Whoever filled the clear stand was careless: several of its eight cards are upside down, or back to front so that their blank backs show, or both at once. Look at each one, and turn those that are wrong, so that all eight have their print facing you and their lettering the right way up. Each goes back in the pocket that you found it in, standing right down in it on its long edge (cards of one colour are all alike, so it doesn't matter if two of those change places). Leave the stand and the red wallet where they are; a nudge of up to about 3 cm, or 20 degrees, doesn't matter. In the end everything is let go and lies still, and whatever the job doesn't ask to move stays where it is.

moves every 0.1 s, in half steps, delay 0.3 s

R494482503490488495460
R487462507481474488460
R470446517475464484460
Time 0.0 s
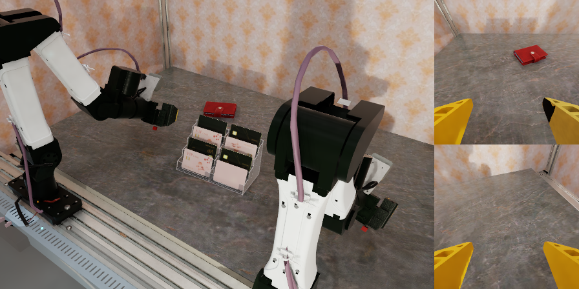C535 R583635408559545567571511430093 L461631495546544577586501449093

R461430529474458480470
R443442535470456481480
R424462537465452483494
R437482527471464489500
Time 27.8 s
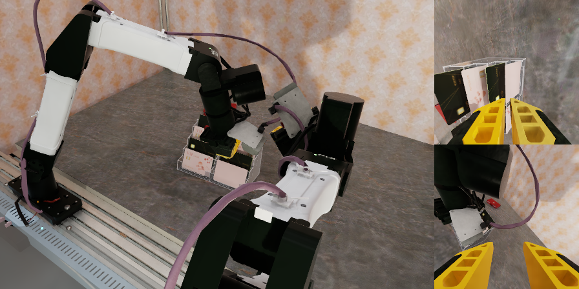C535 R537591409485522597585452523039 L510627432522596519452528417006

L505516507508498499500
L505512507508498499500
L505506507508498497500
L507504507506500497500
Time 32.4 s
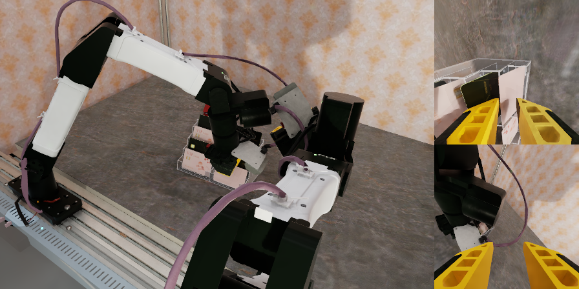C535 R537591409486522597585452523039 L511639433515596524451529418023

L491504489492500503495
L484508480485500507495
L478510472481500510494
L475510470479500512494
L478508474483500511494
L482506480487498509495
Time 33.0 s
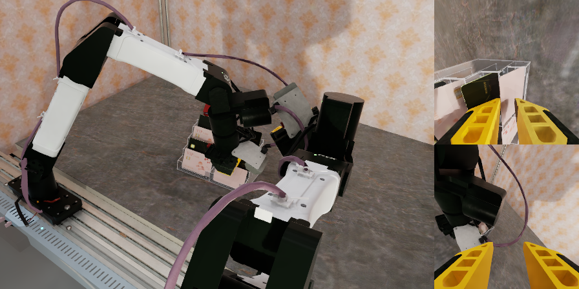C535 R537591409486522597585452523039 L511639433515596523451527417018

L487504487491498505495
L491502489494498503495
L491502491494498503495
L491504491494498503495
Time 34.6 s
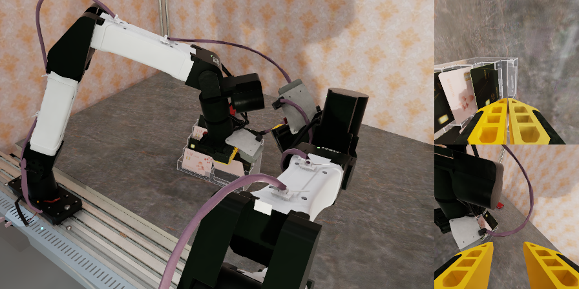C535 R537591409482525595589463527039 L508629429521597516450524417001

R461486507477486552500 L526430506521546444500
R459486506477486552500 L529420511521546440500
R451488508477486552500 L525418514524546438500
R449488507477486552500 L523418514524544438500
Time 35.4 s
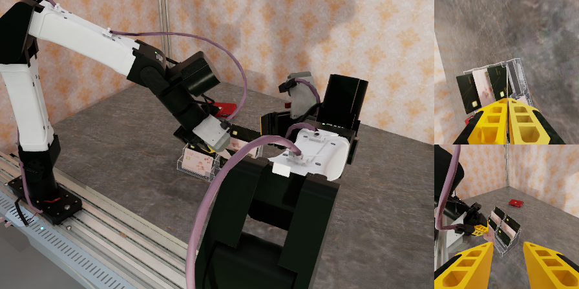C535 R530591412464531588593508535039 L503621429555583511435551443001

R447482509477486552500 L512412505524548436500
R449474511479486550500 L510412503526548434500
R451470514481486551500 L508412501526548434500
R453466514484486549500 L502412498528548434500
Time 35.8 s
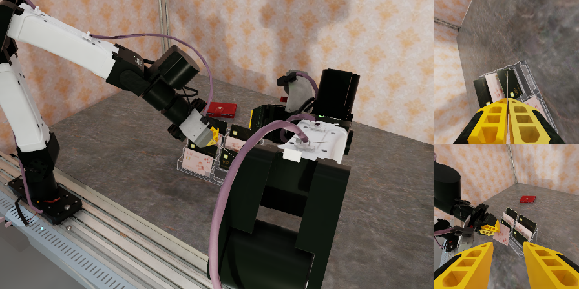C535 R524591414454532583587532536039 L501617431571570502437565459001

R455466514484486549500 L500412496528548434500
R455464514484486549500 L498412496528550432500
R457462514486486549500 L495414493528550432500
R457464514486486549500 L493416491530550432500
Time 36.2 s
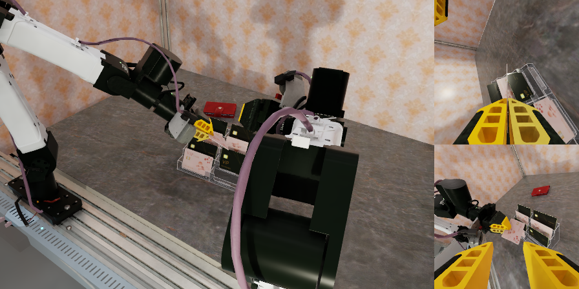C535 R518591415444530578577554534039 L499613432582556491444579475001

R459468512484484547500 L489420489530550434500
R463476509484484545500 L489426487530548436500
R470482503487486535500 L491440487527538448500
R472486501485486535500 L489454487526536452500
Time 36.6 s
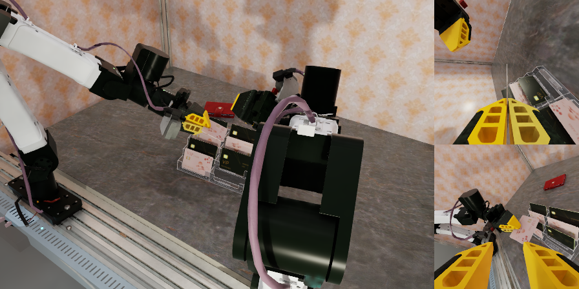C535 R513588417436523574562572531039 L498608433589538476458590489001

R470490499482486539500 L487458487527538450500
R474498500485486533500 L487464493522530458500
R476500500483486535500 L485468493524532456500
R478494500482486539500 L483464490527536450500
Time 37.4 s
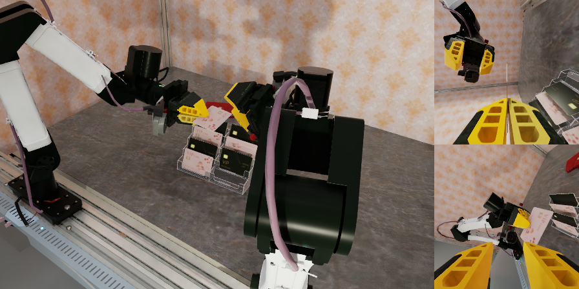C535 R508586420427510568534591523039 L496602433585512449491599508001

R486488495497488512500 L489454493519510472500
R488496495497490506500 L492464499514504477500
R490504495496490504500 L496470502512500483500
R490508495496492504500 L498474504509498485500
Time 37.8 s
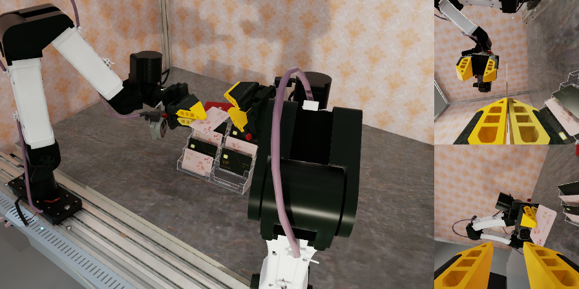C535 R507585420425503566519596518039 L495602431578504437507599514001

R492506497496494504500 L497478506509498489500
R494504497 L498482504507498491500
R496504498 L498488502505498494500
R498504500 L500488500505498494500
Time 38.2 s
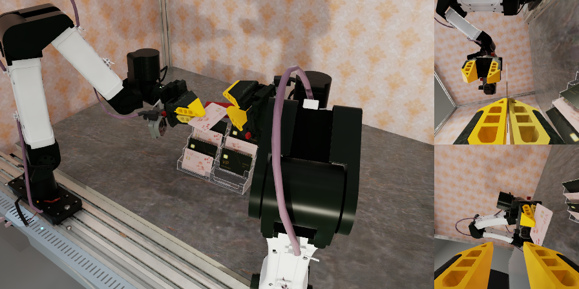C535 R506584419423501564517597518039 L494600431577502436512598517001

R500504500 L500490500
L500494500
hold
hold
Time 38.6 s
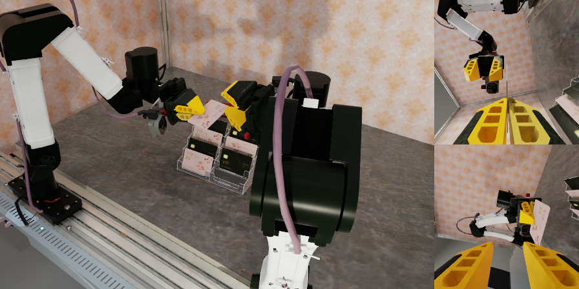C535 R505584419422501562516597518039 L494598431577501436515597519001

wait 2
R506520505
R507538509502502500500
R509556515
R509554517506504499500
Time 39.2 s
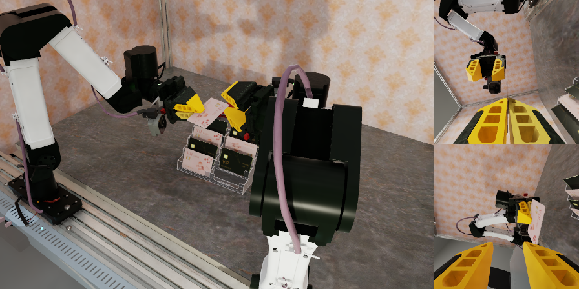C535 R505585419422501562516597518039 L494598431577500436516597520001

R509526513510504497500
R503510514512504497500
R498504520512504497500
R490506525510504499500
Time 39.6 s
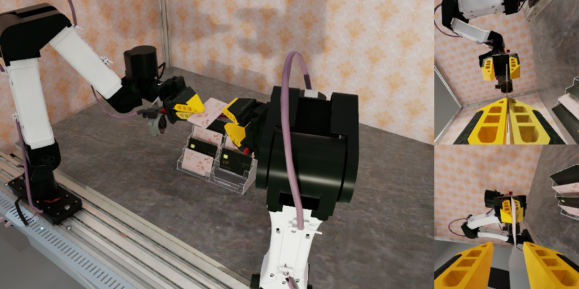C535 R506596421422503562515598513039 L494598431577500436516597520001

R486502525506504499500
R488492525506506499500
R492484525508508499500
R496484528506510499500
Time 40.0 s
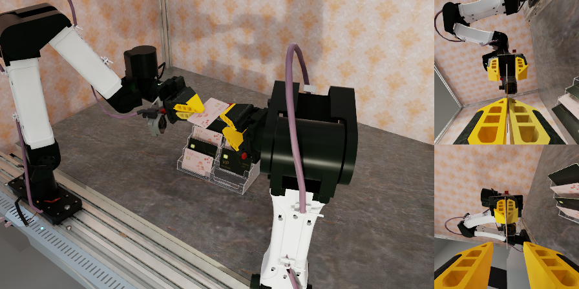C535 R504599422421502561515598516039 L494598431577500436516597520001

R495484530506510499500
R497480532508508499500
R497480532508508499500
R503480530508508499500
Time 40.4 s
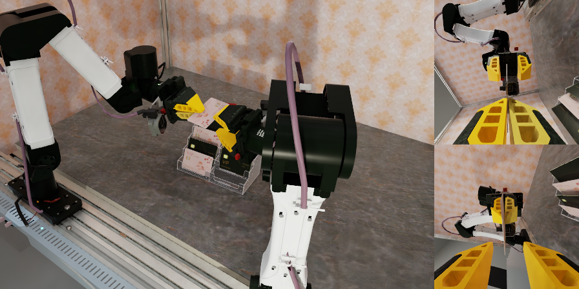C535 R501600423420502560515598516039 L494598431577500437516597520001

R506478525508508499500
R508478523508508499500
R508478521508508499500
R508478521508508499500
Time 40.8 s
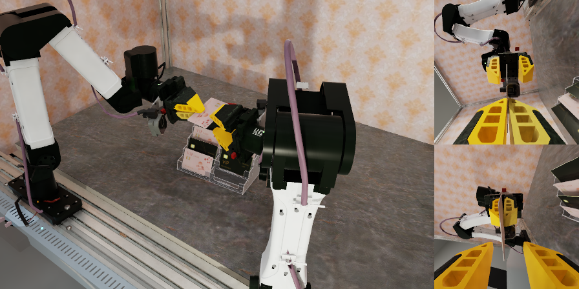C535 R499600424420502561515598516039 L494598431577500437516597520001

R506478521508508499500
R505482516506506499500
R503490510
R502496504
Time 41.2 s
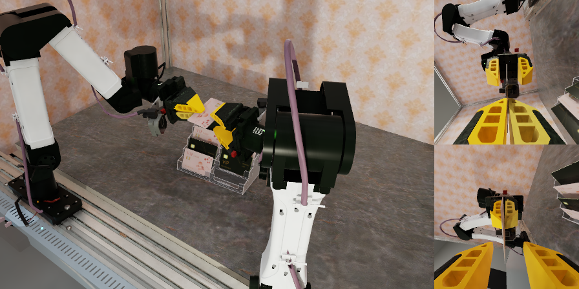C535 R500599426421502562515597517039 L494598431577501437516597520001

hold
hold
hold
hold
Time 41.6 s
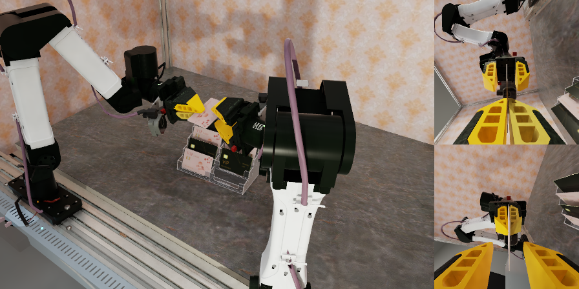C535 R500597427423501564516597518039 L494598431577501437516597520001

R500502498500498500460
R500502498500498500460
R500500498500498500484
hold
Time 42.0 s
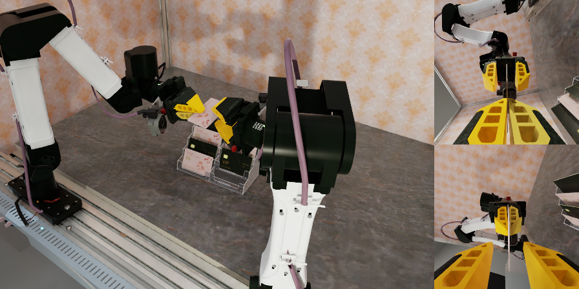C535 R500597427423501564516597518028 L494598431577501437516597520001

hold
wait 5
L498500502500500500539
L494500503500500500539
R498502500501490486500 L482498520493498505522
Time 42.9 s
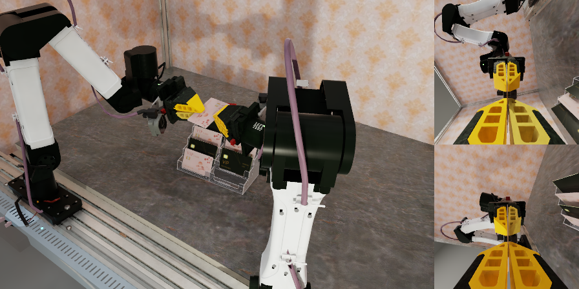C535 R500597427423501564516597518000 L494598431577500437516597520000

R498506498502482474500 L471496538489494509500
R500510498503476462500 L467492553480486518500
R505520490500474458500 L467488553472484524500
R505528484498472456500 L470488547465482529500
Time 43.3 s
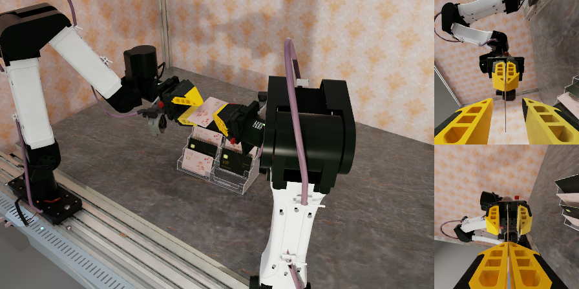C535 R500597428421502562518596520000 L494598433579501438515597520038

R506536478496470453500 L471492550459482530500
R504544474494468453500 L471494552457480532500
R507556470490466455500 L471494554455478532500
R507572468486466455500 L469490551453476530500
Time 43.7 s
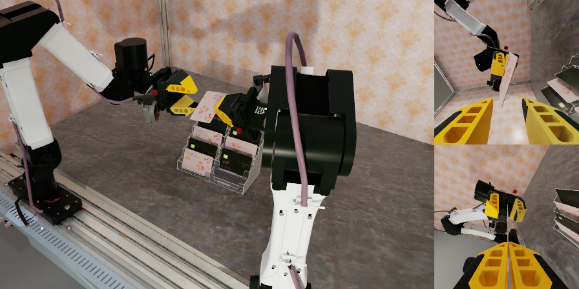C535 R501595432417515553535589529000 L490595442585502447504599511038

R509574463484468456500 L469486553455474528500
R511570463486470455500 L469486553454472526500
R513562463486470453500 L467486553454472524500
R513558465488468451500 L467484551454472522500
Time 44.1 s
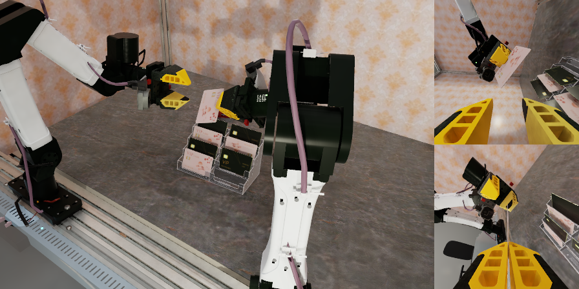C535 R501596434415533542549577540000 L485595450590505457490599491038

R513558465486468451500 L465484551454472522500
R511558465486466451500 L464482547454472520500
R507558463484466452500 L462482547454472518500
R507558463484466452500 L460484541452472516500
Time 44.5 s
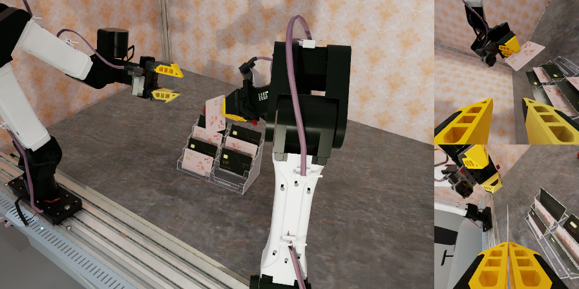C535 R505601435421551533561563548000 L479594458595508470482593468038

R511556463484466452500 L458484538452472516500
R513552465484466450500 L457484534453470514500
R515552465486466451500 L457482534453470512500
R515552463484466450500 L455484530453470510500
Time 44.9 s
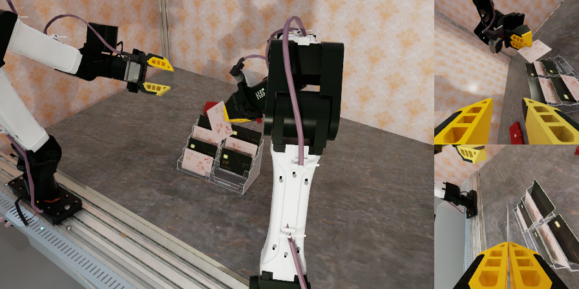C535 R506606437431568524567547558000 L473593464598512483480582447038

R515552463484468450500 L455486528451470510500
R517550465485468448500 L454484524453470508500
R517548463484468450500 L454482522453472506500
R515538463483476462500 L469484515466480503500
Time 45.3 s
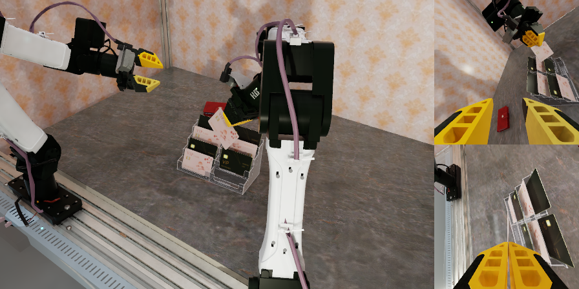C535 R508610438446582518566529569000 L466593469599517496485567428038

R517538463483478460500 L483486509478490502500
R519538464484476458500 L494486503488496499500
R515538465484472452500 L498482504
R515540465485470448500 L497480506
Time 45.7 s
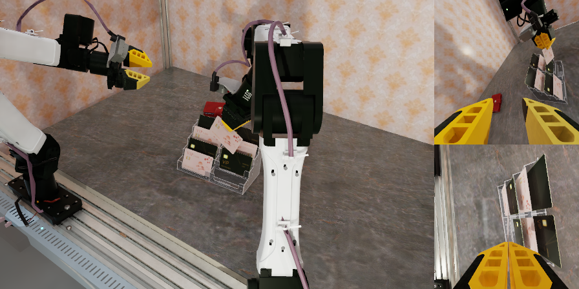C535 R509614438462591513562514577000 L460593472598521506494551414038

R515540463481478460500 L497478506
R518540461478486472500 L498480504
R521538464478492482500 L500484502
R517538463475494486500 L500492498
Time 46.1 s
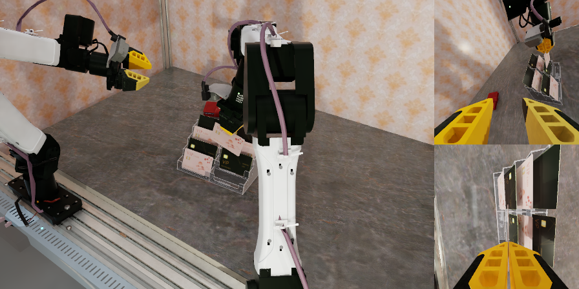C535 R509617438479597512554502584000 L460593472597522506495547412038

R514538461475496488500 L500496498
R512534461477496490500 L500496498
R510526461479496492500 L500496498
R510520461479496492500 L502496498
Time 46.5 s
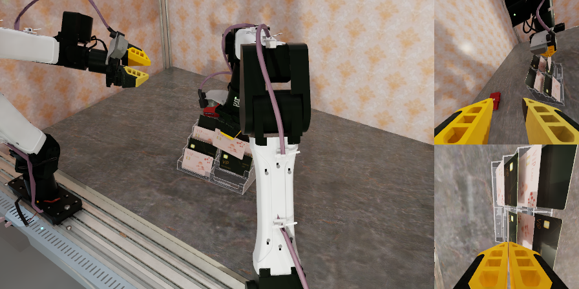C535 R510620438485598509551500586000 L459591473597521507496548412038

R508522461479496492500 L500496498
R508520461479496492500
R508520461480496494500
R507516464482498494500
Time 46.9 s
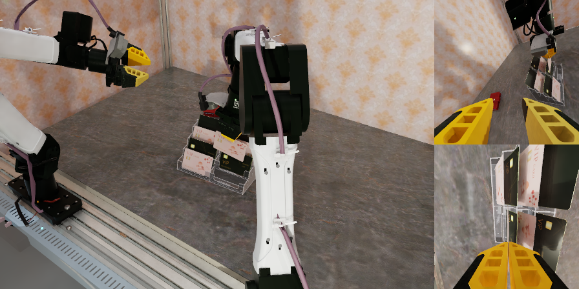C535 R510622439486599508551500586000 L459591473598521507496548412038

R505512470484498497500
R502510474488498497500
R500508482492498499500
R499504490
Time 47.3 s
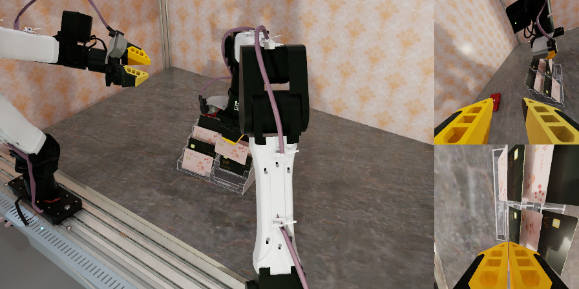C535 R511623436488599504550503586000 L459590472598520506496548412038

R500502496
hold
hold
hold
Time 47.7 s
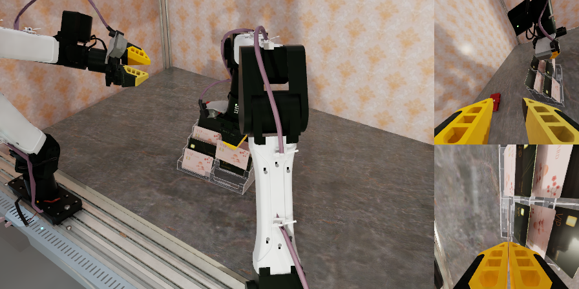C535 R511624434489599499549506587000 L459590472598520506496548412038

R500508502498502500500
R500518502496502500500
R500532504492502499500
R499546506488502499500
R499538506490502499500
R496530504492502499500
R495518506496502500500
R493516505
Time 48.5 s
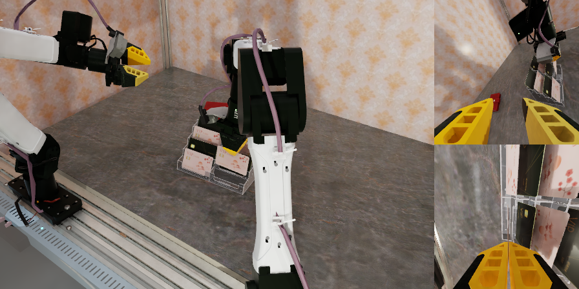C535 R511629433489599494549511586000 L459590472598520506496548412039

R492518503496502500500
R492520501494502499500
R492522499494502499500
R492518499494502499500
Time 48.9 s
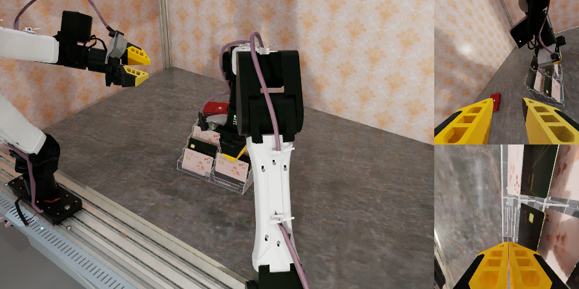C535 R511633433489599491549514586000 L459590472598520506496548412039

R494516501
R496516502496504500500
R496512502
R498510502
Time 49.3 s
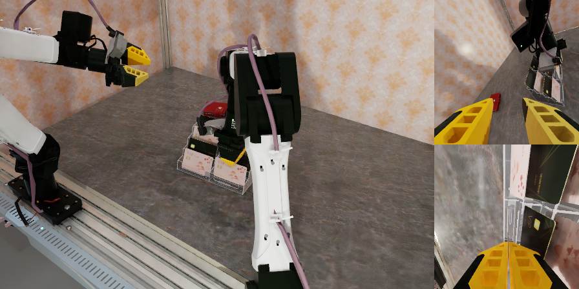C535 R510635432490599488548516586000 L459590472598520506496548412039

R498506504
R498506504
R498506504
R498506504
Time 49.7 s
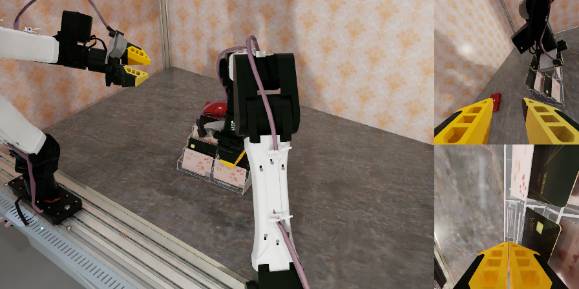C535 R510637432490599486548517586000 L459590472598520506496548412039

R498504504
R498500504
R498498504
R498496504
R498496504
R500496504
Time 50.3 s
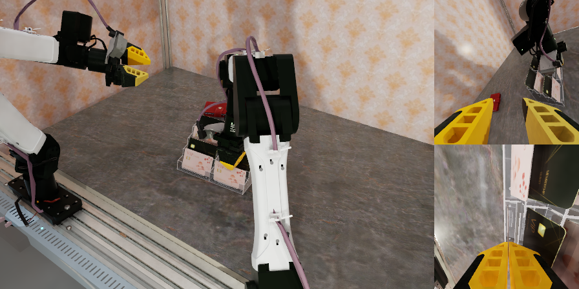C535 R510638432490598485550518585000 L459590472598520506496548412039

R500496504
R500492504504500500514
R500486504504500500508
R499474506508500501505
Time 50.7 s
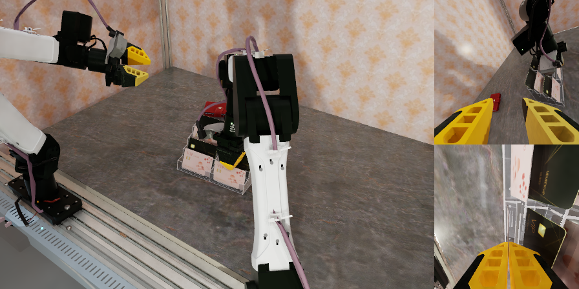C535 R510638432490598485550518585000 L459590472598520506496548412039

R499460508512500501500
R503442510518500502500
R505424514524500502500
R505414516526500502500
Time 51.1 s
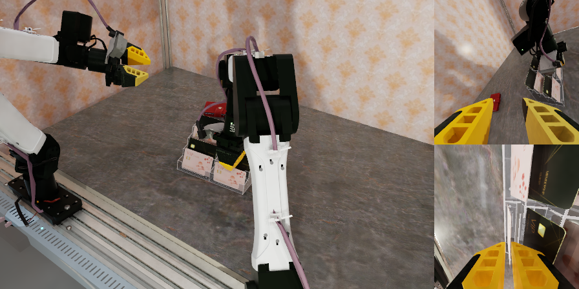C535 R510638432490598485550518585007 L459590472598520506496548412039

R507414517526500502500
R512418523535500493500
R520420528542502484500
R528420543552502475500
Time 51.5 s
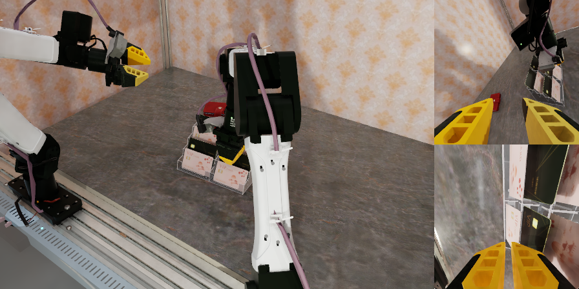C535 R509633433489599491550513586007 L459590472598520506496548412039

R535422557557504469500
R537438562557506469500
R535454557553506469500
R530464545546506474500
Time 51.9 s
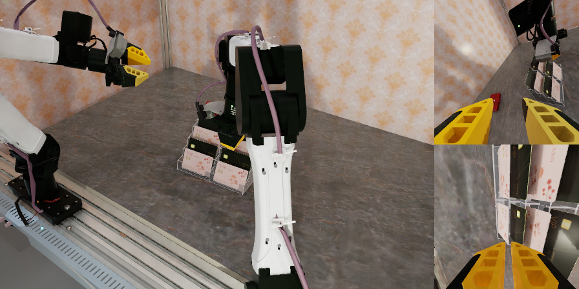C535 R511624436495600506550497586007 L459590472598520506496548412039

R521470538536506481500
R517472534529504489500
R514476527523504492500
R513484517517504493500
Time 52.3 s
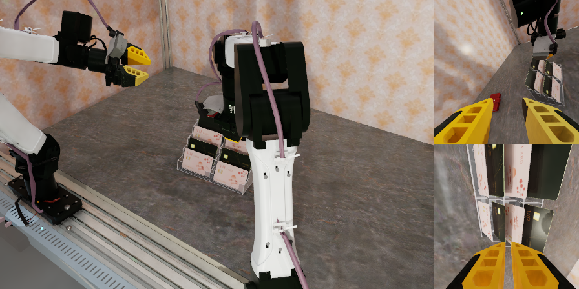C535 R514622441508597522549477584007 L459590472598520506496548412039

R511488513513504493500
R509488513512502495500
R509488511512502495500
R507488511510502495500
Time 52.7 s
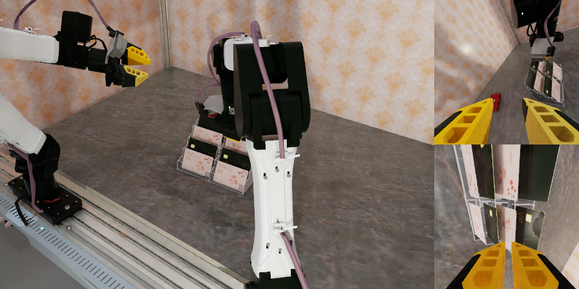C535 R515622443511596526549472583007 L459590472598520506496548412039

R507486511510502495500
R507484511512502497500
R507484511510502497500
R507484509510502497500
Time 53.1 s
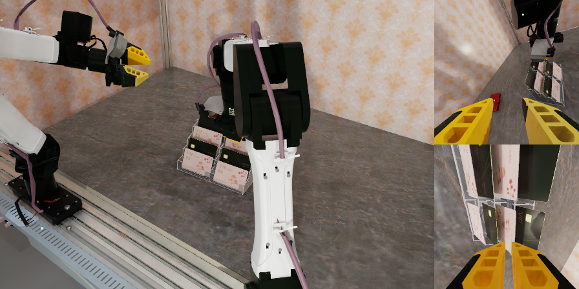C535 R515623443512596527549471582007 L459590472598520506496548412039

R505480507508502499500
R504482504508502499500
R502484502
R502490500
